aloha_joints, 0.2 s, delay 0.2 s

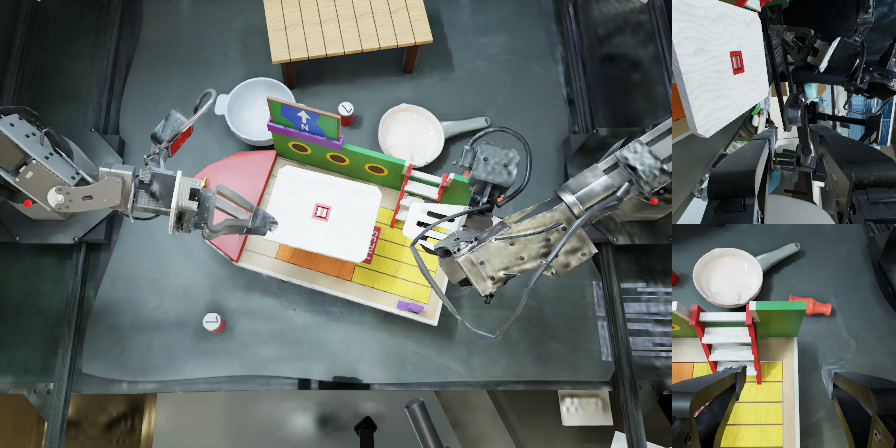R joints 29 12 8 -21 93 141, -97 -156 147, 50 -16 -85, -30 -96 0, 63. L joints -35 -20 56 -68 -35 -32, -127 103 224, -4 -96 -29, -10 -28 95, 23. Camera -313 20 825, 30 -1 -95, 0 -100 1
[-0.611, -0.353, 0.972, -1.182, -0.610, -0.557, 0.37, 0.514, 0.210, 0.144, -0.367, 1.626, 2.469, 1.00]

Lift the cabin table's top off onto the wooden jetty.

[-0.912, -0.011, 0.846, -1.469, -1.138, -0.737, 0.38, 0.516, 0.213, 0.160, -0.385, 1.632, 2.476, 1.00]
